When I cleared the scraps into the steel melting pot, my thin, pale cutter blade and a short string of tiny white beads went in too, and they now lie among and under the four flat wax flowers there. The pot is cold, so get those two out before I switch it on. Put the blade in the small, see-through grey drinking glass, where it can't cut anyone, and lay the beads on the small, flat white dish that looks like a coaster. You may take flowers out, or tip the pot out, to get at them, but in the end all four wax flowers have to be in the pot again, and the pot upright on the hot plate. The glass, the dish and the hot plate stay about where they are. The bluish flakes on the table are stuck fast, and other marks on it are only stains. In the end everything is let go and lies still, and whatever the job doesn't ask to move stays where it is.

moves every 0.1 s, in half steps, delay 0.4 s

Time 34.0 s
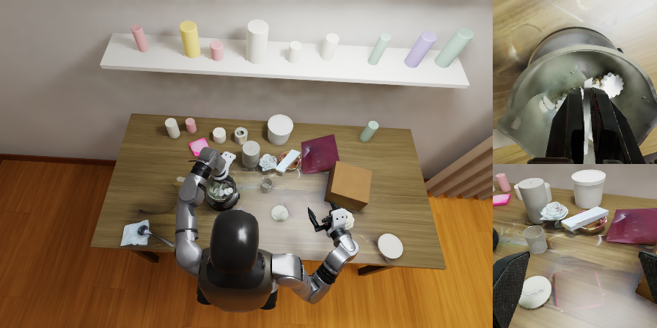C562 R571741336467526591594507533082e559748267 L486760366509599511590496457005e463707331

L539462508513518487496
L567458516523522479496
L586454525533526474496
L600460526538524470496
L601472520536520470496
L599482518536514470496
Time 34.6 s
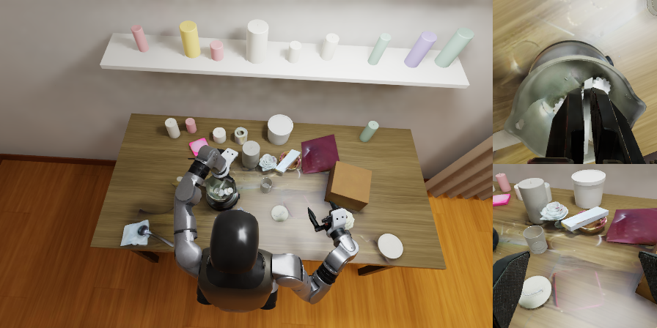C562 R571741336467526591594507533082e559748267 L490754367516597518586495450005e461705331

L601486516538512470496
L599494516542508468496
L597498518546504465496e512580493
L589502519548500465496e513588487
L579498523552494465496
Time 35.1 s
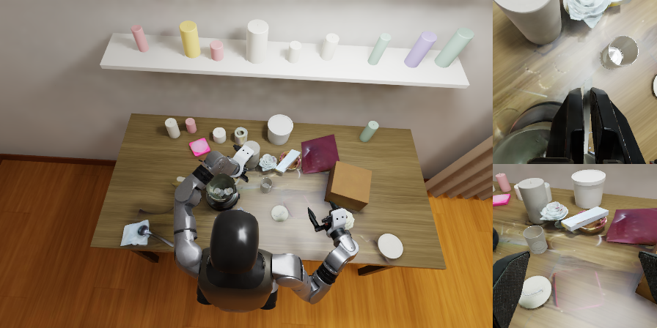C562 R571741336467526591594507533082e559748267 L509749372538584538577495436005e461709331

L562498526552490465496
L557506519550490465496
L539514512542492471496
L527518508535492476496
L506526504521494487496
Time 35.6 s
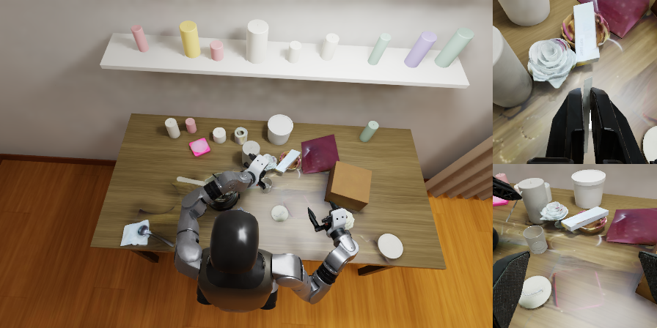C562 R571741336467526591594507533082e559748267 L528754375554558561575499434005e463725328

L500532498510498493496
L496534494
L496540492
L498540492
L498542492
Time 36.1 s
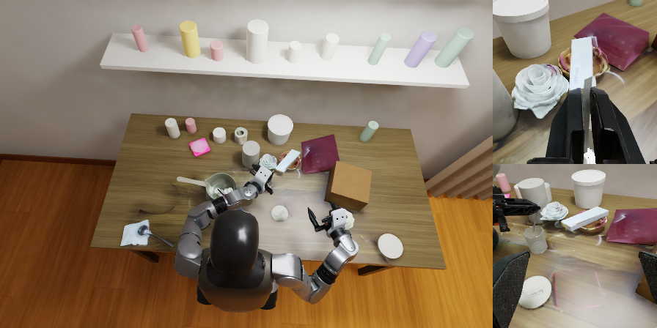C562 R571741336467526591594507533082e559748267 L534760377558533575579502439005e466738322

L500526492
L502512494
L506500494
L504502494
L506502494
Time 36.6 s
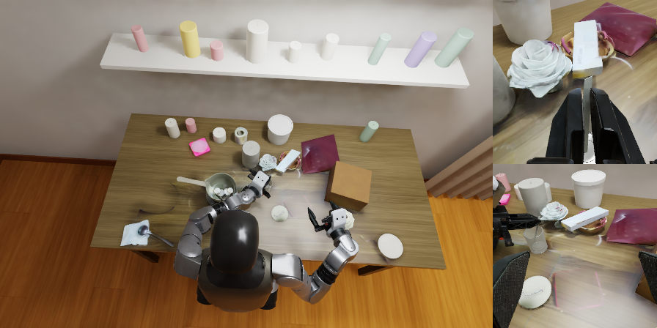C562 R571741336467526591594507533082e559748267 L533769377557532575579502439005e466741320

L506500494
L504500496
hold
hold
L502498498
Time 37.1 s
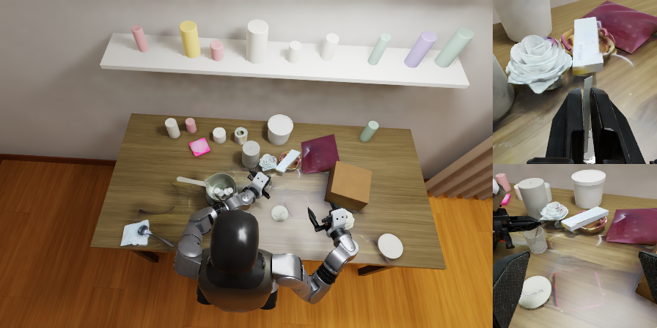C562 R571741336467526591594507533082e559748267 L533770376558532575579502439005e467742319

hold
hold
hold
hold
L500500500500500500518
L500500500500500500518
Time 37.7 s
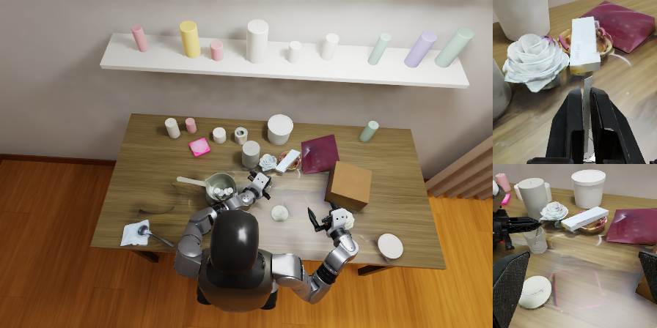C562 R571741336467526591594507533082e559748267 L533770376558531575579502438005e467742319

L500500500500500500512
hold
hold
hold
hold
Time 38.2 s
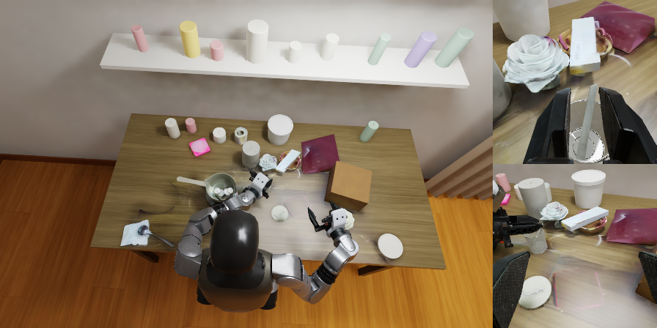C562 R571741336467526591594507533082e559748267 L533770376558531575579502438021e466742319

L498472496
L495446490
L493418480500502498500
L491402477
L488406473
L486418471500502498500
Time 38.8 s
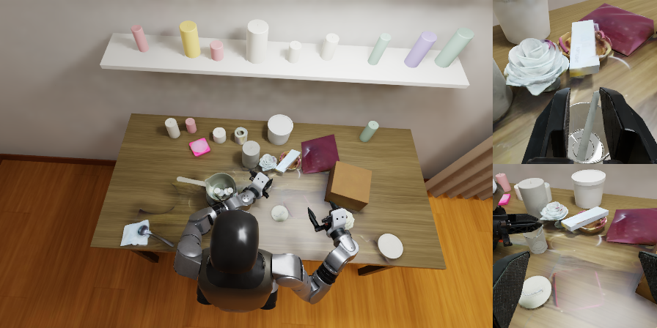C562 R571741336467526591594507533082e559748267 L533767375558531575579502438021e465741319

L491452480e488496501
L497476490e498502498
L498492502
L494496504
L496498504
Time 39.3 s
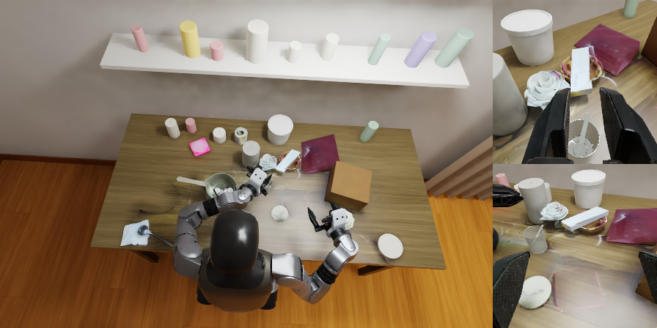C562 R571741336467526591594507533082e559748267 L530749371559530575578502438021e458737322

L496498504
L496498504
L496500504
L498500502
hold
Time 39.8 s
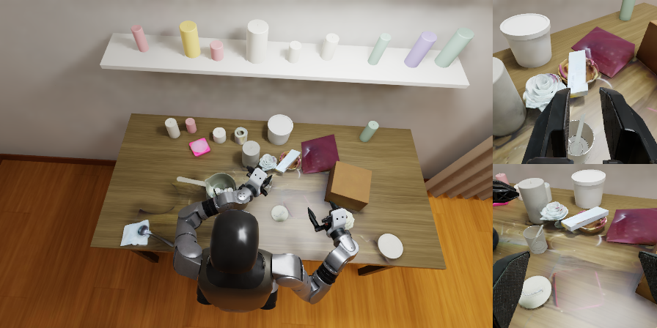C562 R571741336467526591594507533082e559748267 L530747370560530575578501437021e458737322

hold
hold
hold
hold
hold
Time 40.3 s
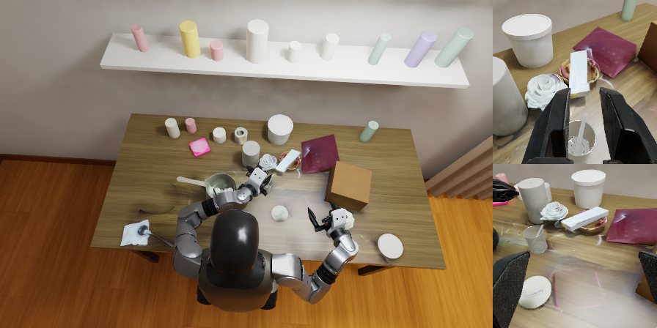C562 R571741336467526591594507533082e559748267 L530747370559530575578501438021e458737322

hold
hold
hold
hold
hold
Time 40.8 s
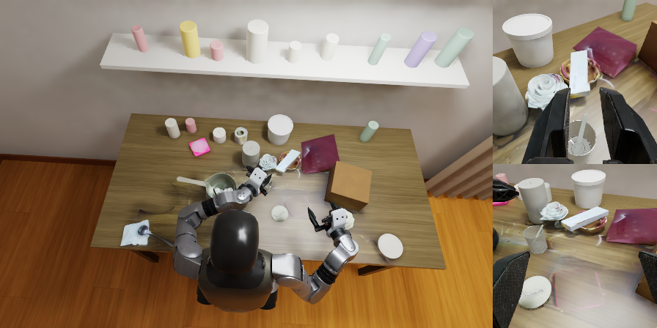C562 R571741336467526591594507533082e559748267 L530747370559530575578501438021e458737322

hold
